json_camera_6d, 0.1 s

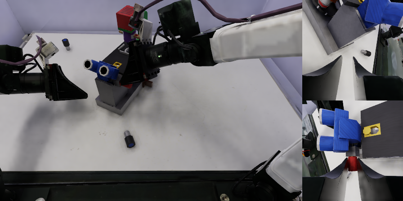R -70 -62 492, -88 14 45, 40 -29 87, 20. L -210 -23 533, 94 -8 34, 35 9 -93, 23. Camera 483, 3 -65 -76
{"right": {"position": [-0.070, -0.062, 0.492], "rotation": [-0.247, -0.948, -0.202, 0.397, -0.289, 0.871], "gripper": 0.020}, "left": {"position": [-0.210, -0.023, 0.533], "rotation": [-0.039, -0.993, -0.114, 0.351, 0.094, -0.932], "gripper": 0.023}}

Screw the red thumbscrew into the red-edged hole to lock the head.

{"right": {"position": [-0.071, -0.062, 0.493], "rotation": [-0.200, -0.974, -0.103, 0.348, -0.169, 0.922], "gripper": 0.000}, "left": {"position": [-0.210, -0.022, 0.533], "rotation": [-0.039, -0.993, -0.115, 0.353, 0.093, -0.931], "gripper": 0.024}}
